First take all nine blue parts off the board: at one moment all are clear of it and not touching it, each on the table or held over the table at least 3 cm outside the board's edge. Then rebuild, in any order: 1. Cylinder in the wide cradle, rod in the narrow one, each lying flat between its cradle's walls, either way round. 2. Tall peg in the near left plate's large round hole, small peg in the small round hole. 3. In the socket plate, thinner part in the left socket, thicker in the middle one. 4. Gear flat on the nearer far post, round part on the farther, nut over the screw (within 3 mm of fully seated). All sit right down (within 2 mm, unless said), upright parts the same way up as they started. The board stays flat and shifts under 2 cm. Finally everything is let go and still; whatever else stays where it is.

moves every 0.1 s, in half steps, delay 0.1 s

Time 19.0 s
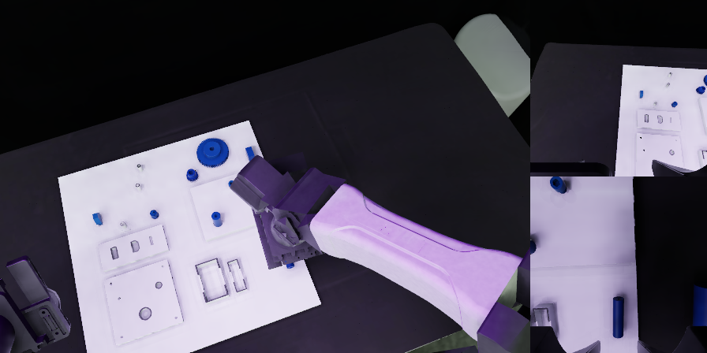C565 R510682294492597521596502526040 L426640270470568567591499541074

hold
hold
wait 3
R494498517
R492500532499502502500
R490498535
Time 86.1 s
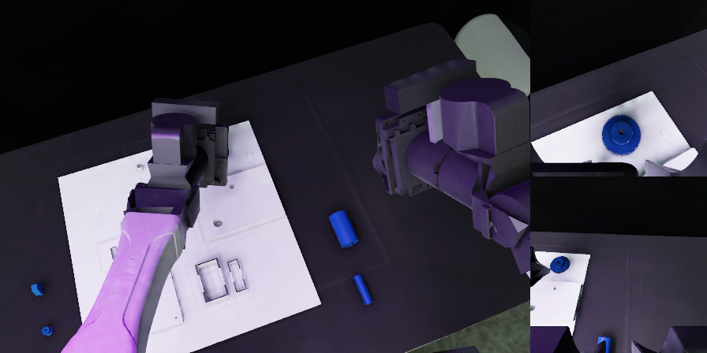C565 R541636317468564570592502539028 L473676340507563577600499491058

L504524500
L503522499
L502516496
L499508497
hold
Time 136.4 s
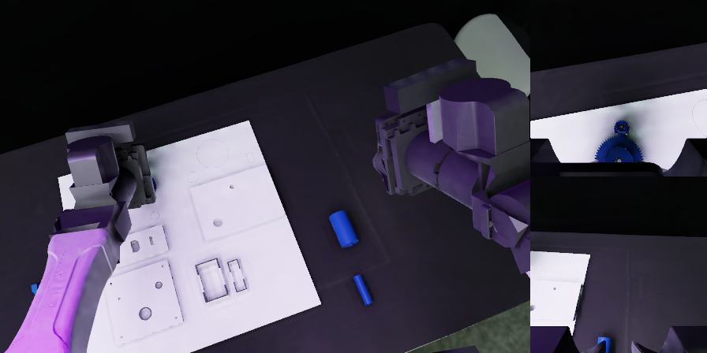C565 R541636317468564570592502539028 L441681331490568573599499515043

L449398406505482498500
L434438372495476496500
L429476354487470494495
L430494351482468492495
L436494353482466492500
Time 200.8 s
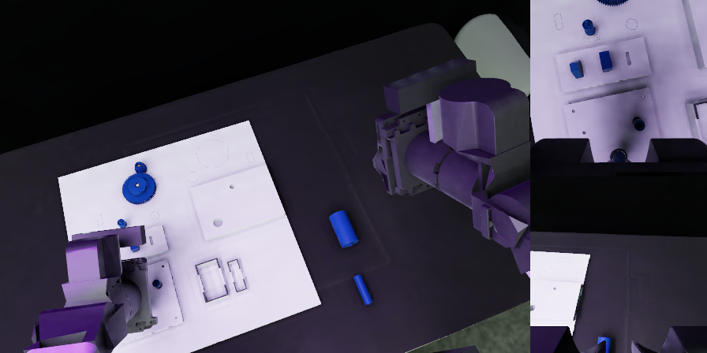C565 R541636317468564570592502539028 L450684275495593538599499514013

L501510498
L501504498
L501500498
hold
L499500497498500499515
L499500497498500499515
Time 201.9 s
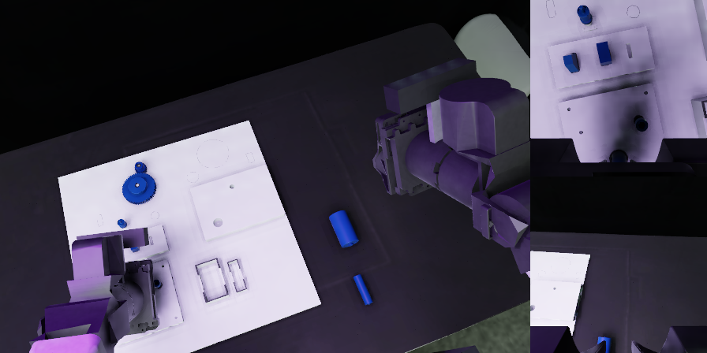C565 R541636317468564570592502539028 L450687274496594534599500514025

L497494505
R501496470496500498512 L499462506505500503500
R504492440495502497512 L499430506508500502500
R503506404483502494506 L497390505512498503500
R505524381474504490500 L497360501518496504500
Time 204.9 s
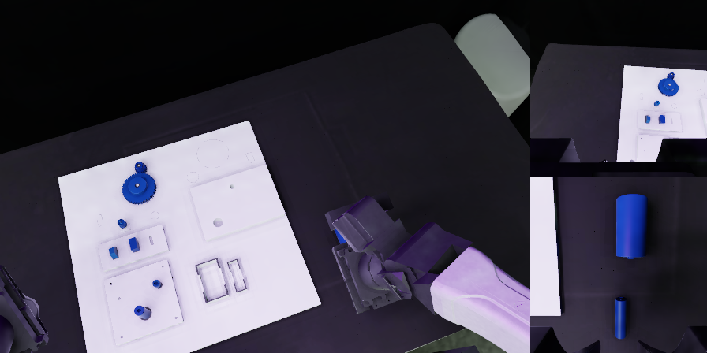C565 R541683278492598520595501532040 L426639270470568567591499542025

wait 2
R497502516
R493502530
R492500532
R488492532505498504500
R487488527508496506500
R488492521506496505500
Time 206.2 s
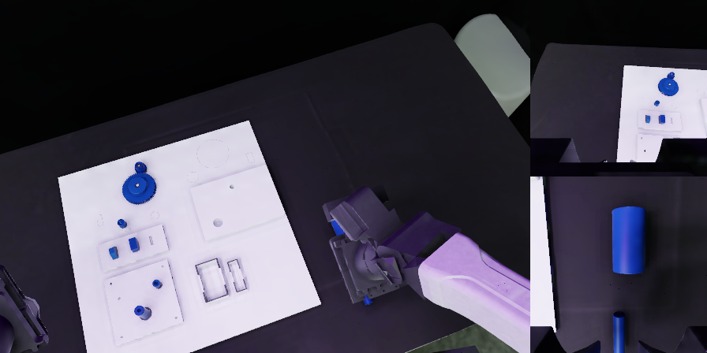C565 R540686282492598519595502531040 L426639270470568567591499542025

R500518504
R501520503
R500516504
R500510504
R500504504
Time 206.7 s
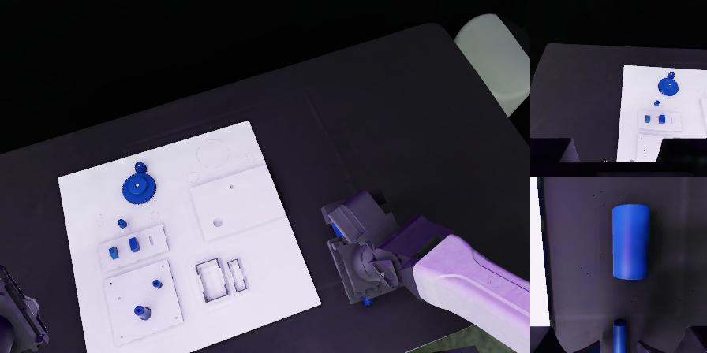C565 R540689282492598519595502531040 L426639270470568567591499542025

R500502504
hold
hold
hold
hold
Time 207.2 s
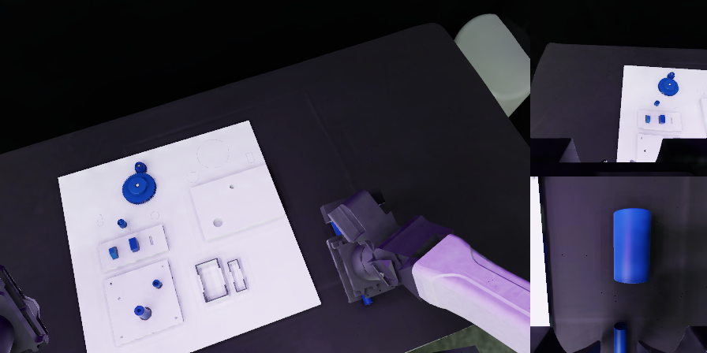C565 R540690283491598520595502531040 L426639270470568567591499542025

hold
hold
R500500500501502498460
R500500500500502500460
R500500500500502500475
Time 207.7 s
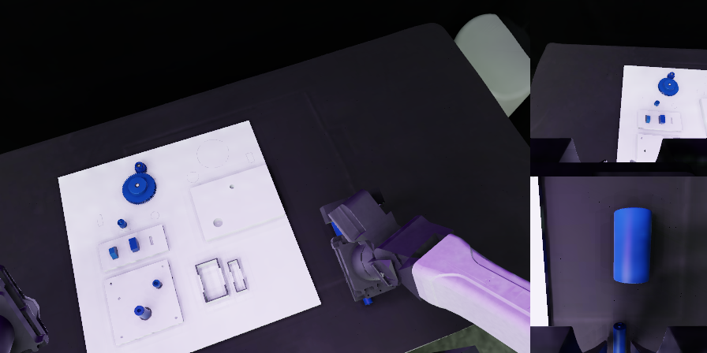C565 R540690283491598520595502532018 L426639270470568567591499542025

R500500500500500500490
R500500500501500498490
R500500500501502498490
R498476499
R498454499
R486442502
R472438509
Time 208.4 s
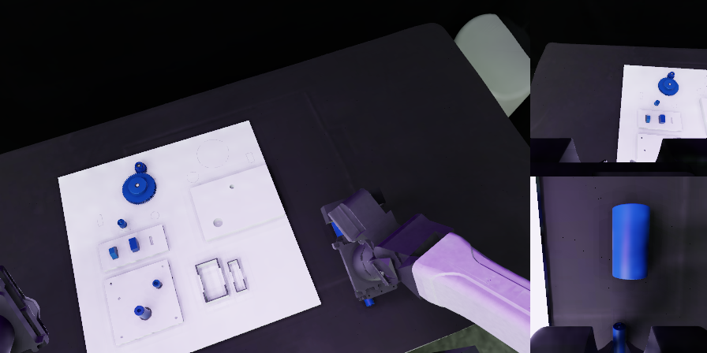C565 R540688282492598518595502531011 L426640270470568567591499542025

R426444512505500504490
R391454511
R359470514501502503490
R349482516503506503490
R348488518503508503490
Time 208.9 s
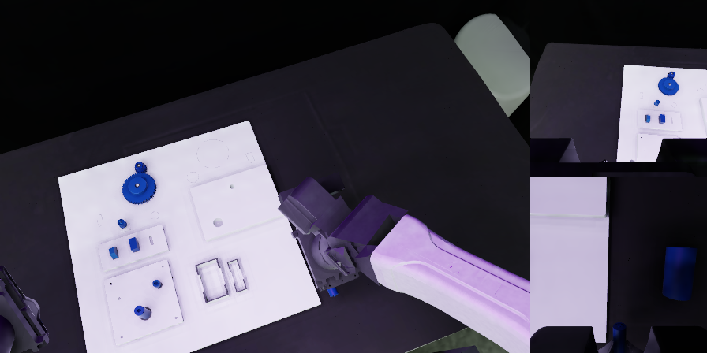C565 R521681285489598519594504535011 L426640270470568567591499542025

R348488518504510502490
R364488518504510502490
R382488516504508502490
R421490508503508499490
R447492504501506498490
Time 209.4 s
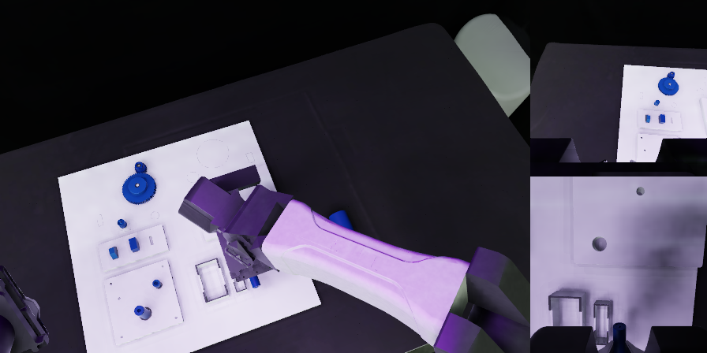C565 R491681289486597521594506534011 L426640270470568567591499542025

R474496499500506496490
R489498499
R496504498
R498508499
R496504498
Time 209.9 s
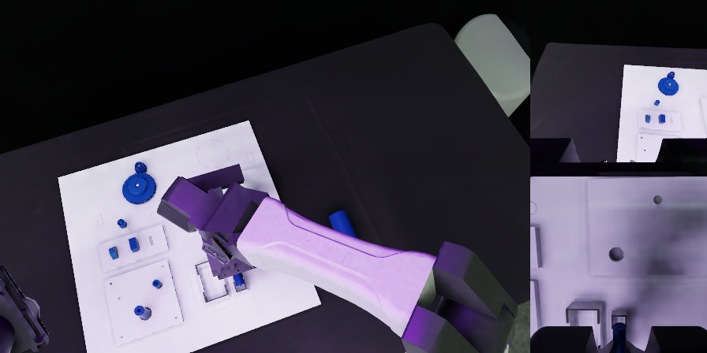C565 R487682289488597521595505531011 L426640270470568567591499542025

R496502498
R496502498
R496502498
R496502498
R496502498
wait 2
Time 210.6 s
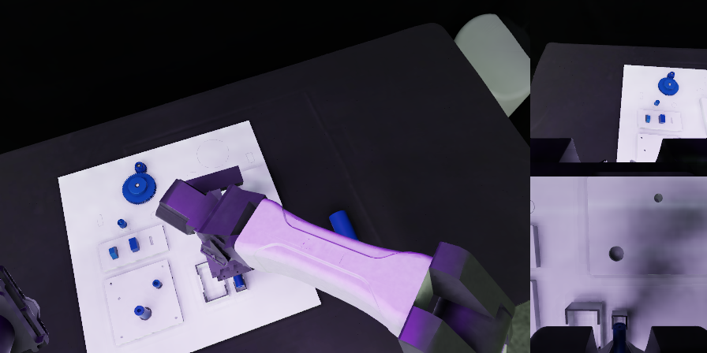C565 R487682289489597521595504531011 L426640270470568567591499542025

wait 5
R497504501
R498510499498498499490
R500516500497498497490
R501514498
R500506500
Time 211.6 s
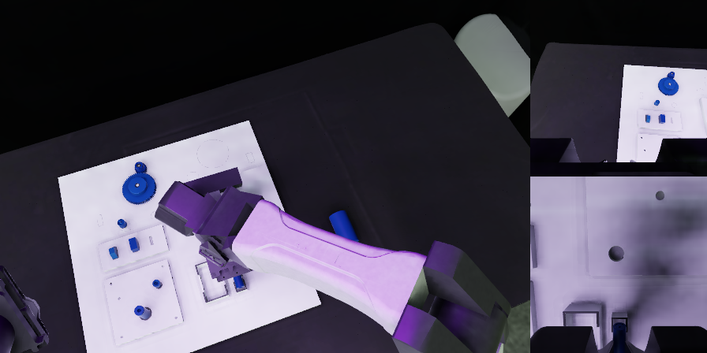C565 R487684289490597521595503531011 L426640270470568567591499542025

R498498499
R497494501
R498494499
R498494499
R498494499
R498496499
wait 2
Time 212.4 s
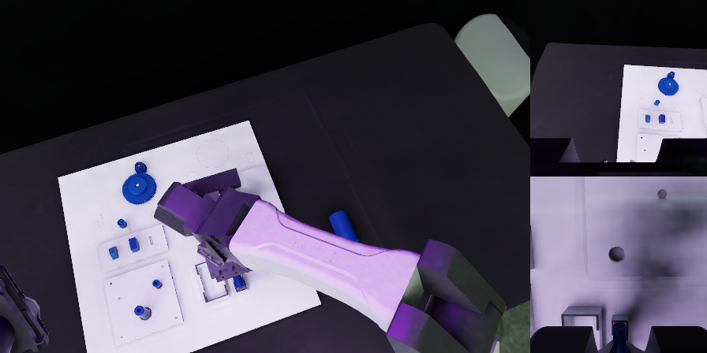C565 R486685289490597521595503531011 L426640270470568567591499542025

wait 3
R503506499
R503510499499500497490
R503514499
R503514499
R503514499
R503514499
R503514499
R503512499
R503508499
R503506499
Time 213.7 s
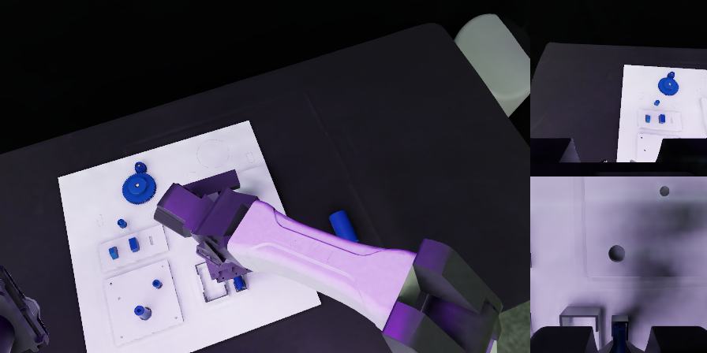C565 R486686289491598520595502531011 L426640270470568567591499542025

R503504499
R503504499
hold
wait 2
R501500498498500499514
R500500500498500499511
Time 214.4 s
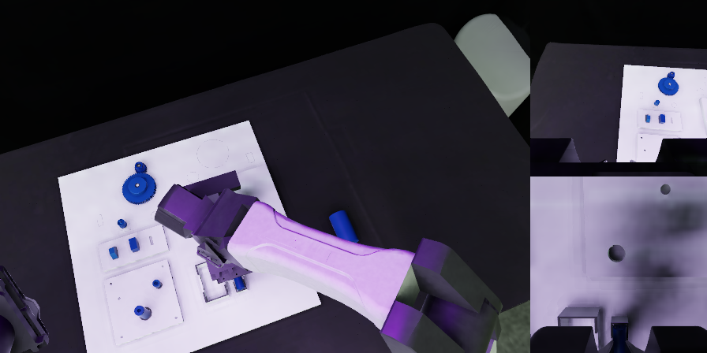C565 R487686289491598520595502531011 L426640270470568567591499542025

R500500500498500499510
hold
hold
hold
hold
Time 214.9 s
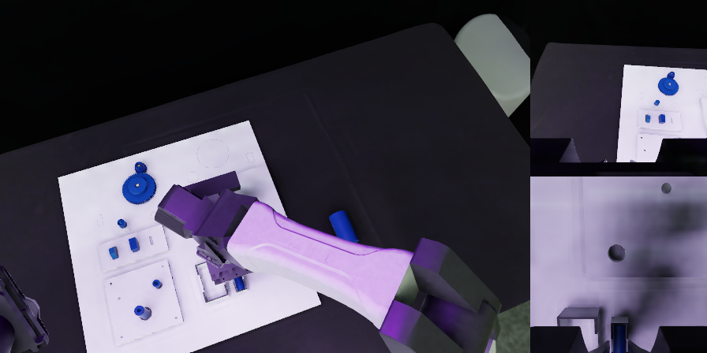C565 R487687289491598520595502531020 L426640270470568567591499542025

hold
R502468501502500501500
R501438503
R508416506506500507500
R517404510508500512500
R567420518507500510500
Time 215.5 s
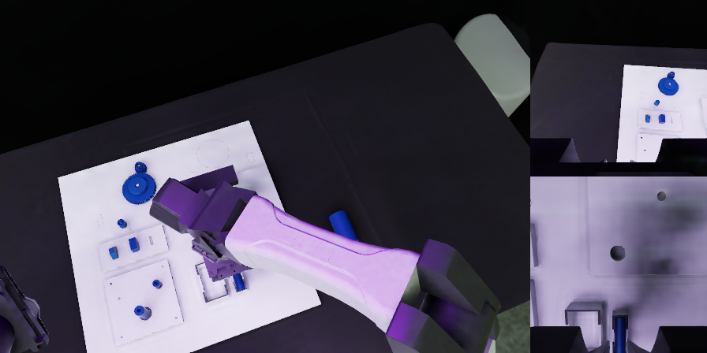C565 R487681289492598519595502532020 L426640270470568567591499542025

R608432533507500508500
R647460544505502503500
R655484550
R647500548504496502539
R638506549504492502539
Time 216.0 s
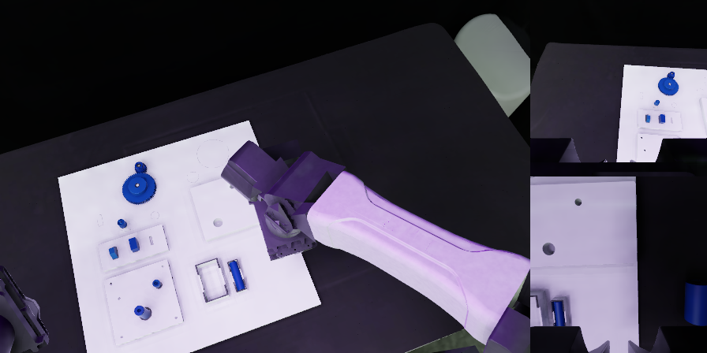C565 R512674295493598520596501527026 L426640270470568567591499542025

R612504543505490504525
R592502538506488505500
R558502527508488506500
R537504519509488509500
R516506512509490509500
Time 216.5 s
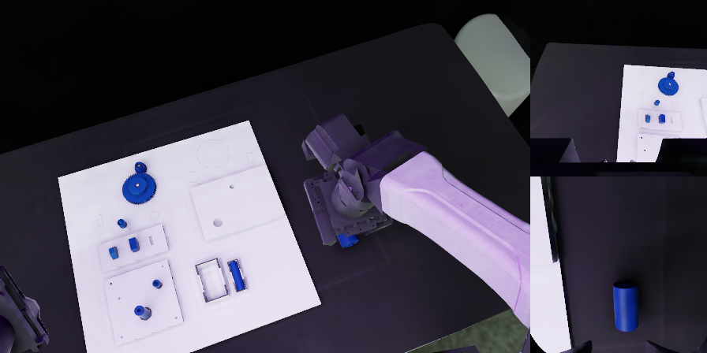C565 R534678302496599516596500527058 L426640270470568567591499542025

R505508509509492509500
R499500511510496507500
R497494512510498507500
R498490510510500507500
R498490508508500506500
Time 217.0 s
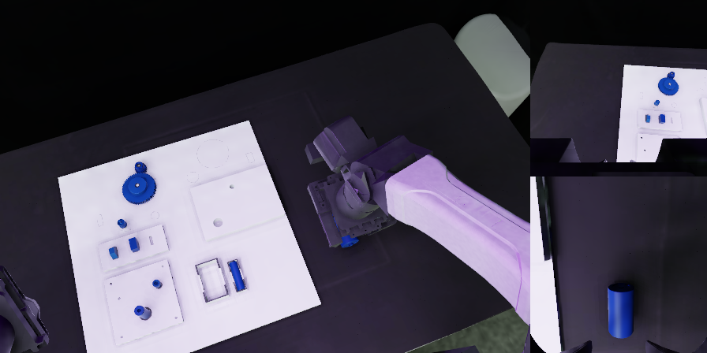C565 R535680302494598516595501531058 L426640270470568567591499542025

R499490506508500506500
R500490504509500504500
R500490504507500503500
R500492504505500503500
R500498504
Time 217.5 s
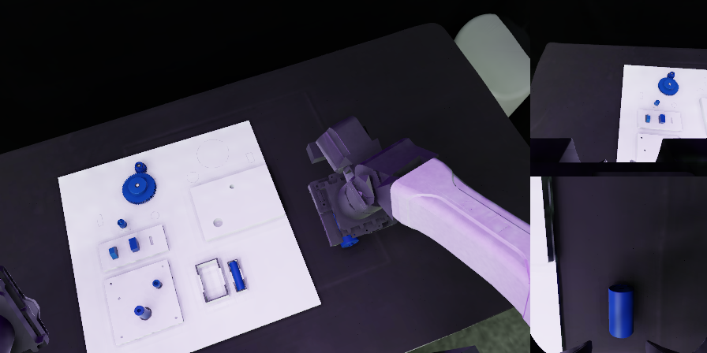C565 R535679303492598519595502531058 L426640270470568567591499542025

hold
hold
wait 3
R496500518
R492502536
R491502538
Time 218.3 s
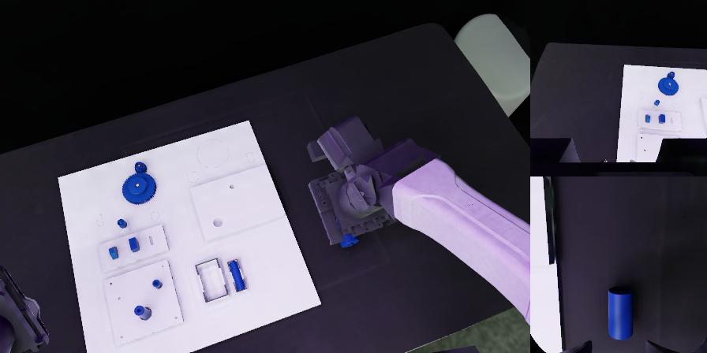C565 R535679304491597521595502531058 L426640270470568567591499542025

R490506531
R494510517
R495512511
R494512513
R492522512
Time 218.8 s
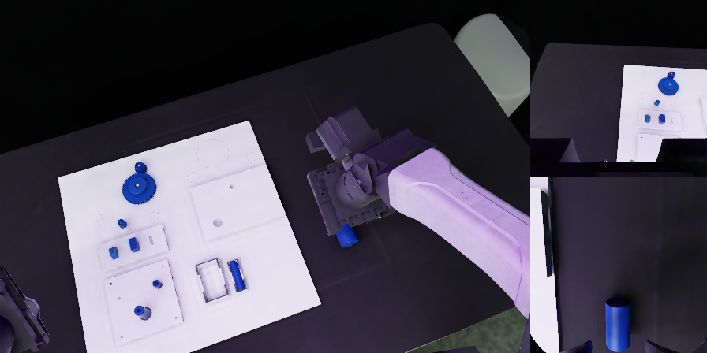C565 R535679307491597521595502531058 L426640270470568567591499542025

R492530512
R493536510
R496538505
R498538499
R498536499
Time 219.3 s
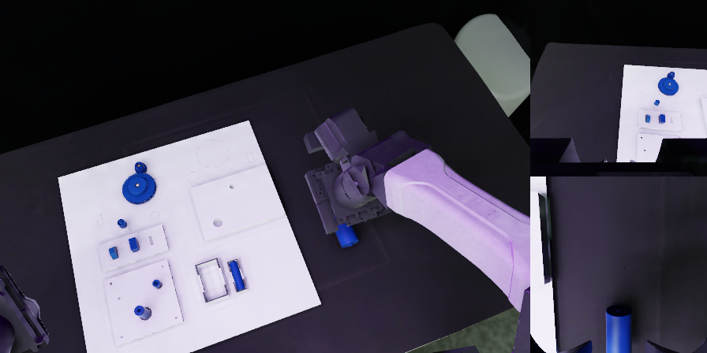C565 R534682309491597522595502531058 L426640270470568567591499542025

R497536501
R497538501
R498532499
R500526500
R498520499
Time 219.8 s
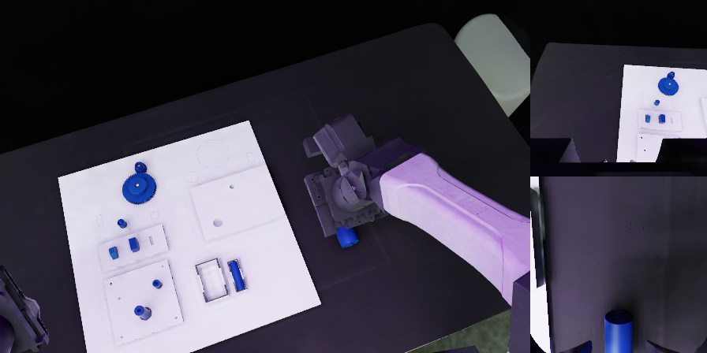C565 R534685309491597522595502531058 L426640270470568567591499542025

R498518499
R501518498
R501518498495498497500
R501516498
R499508497
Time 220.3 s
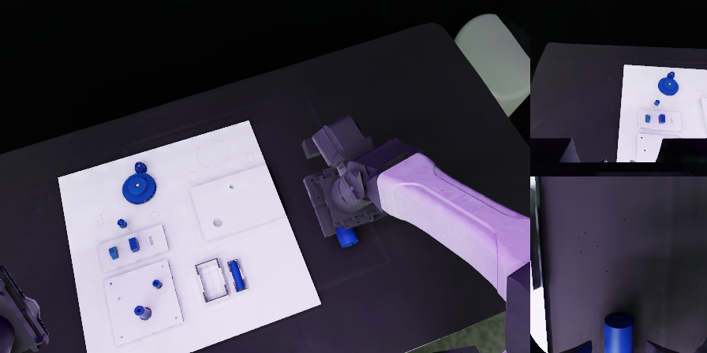C565 R534687309491597521595502532058 L426640270470568567591499542025

hold
hold
hold
R499498502500500500460
R499500502500500500460
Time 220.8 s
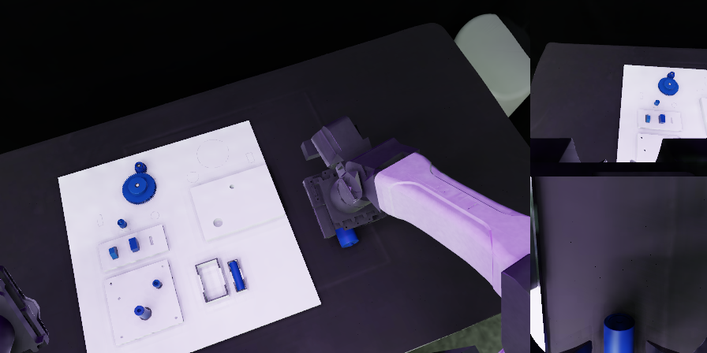C565 R534688309492598520595502532051 L426640270470568567591499542025

R499498502500500500460
R499498502500500500472
R499500502500500500472
R499500502500500500472
R497474501
R497452501
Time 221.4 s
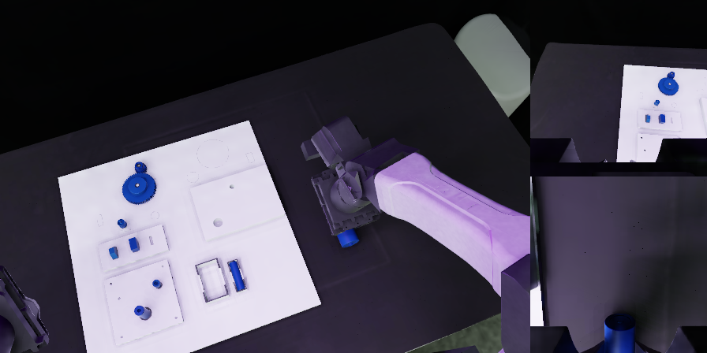C565 R534688308492598520595502532029 L426640270470568567591499542025

R486440496
R476440491
R437446469
R400450449501502503490
R368460439
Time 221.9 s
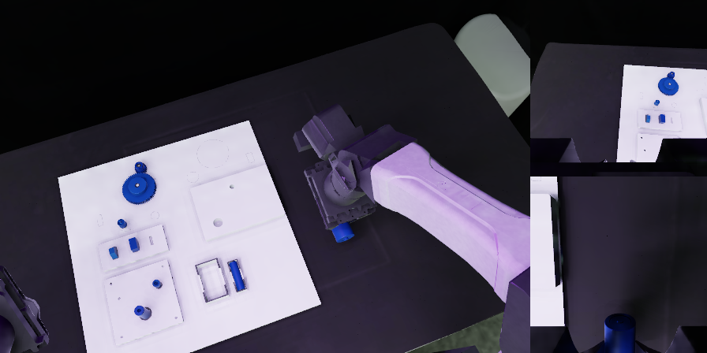C565 R528680308491598520594502534029 L426640270470568567591499542025

R359476437501508503490
R365494440498512499490
R370500442498516499490
R373498446499516497490
R372494447500516500490
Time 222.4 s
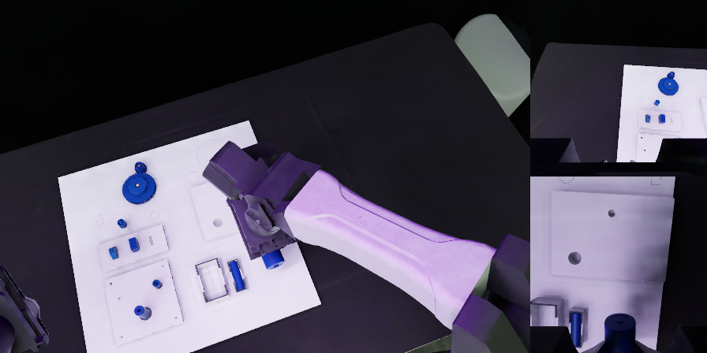C565 R498677295487597520593505537029 L426640270470568567591499542025

R395492456503514499490
R418496462501514498490
R455496475500512496490
R471498482501512494490
R493500492501510494490
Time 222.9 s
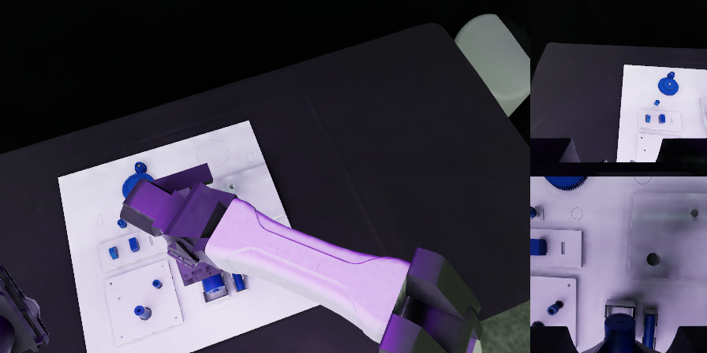C565 R476677287485597520593507535029 L426640270470568567591499542025

R502500496503508495490
R506506496502506496490
R503512497
R503512497
R503510497
